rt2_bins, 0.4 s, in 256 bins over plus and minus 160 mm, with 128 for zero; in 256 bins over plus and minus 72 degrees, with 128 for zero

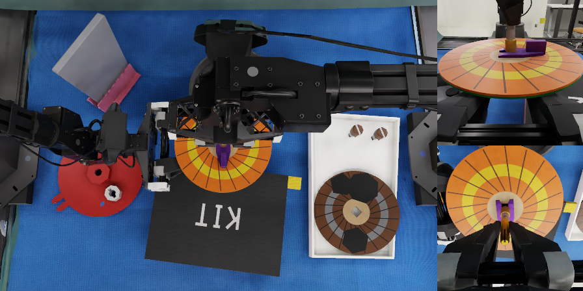R -2 -3 215, -2 3 -100, -2 -100 -3, 9. L 0 31 140, 1 -100 2, -100 -1 1, 35. Camera -141 -7 792, 21 2 -98, 1 -100 -2

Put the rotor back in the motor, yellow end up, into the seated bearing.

0 131 100 108 156 131 129 255 128 165 133 128 128 128 122
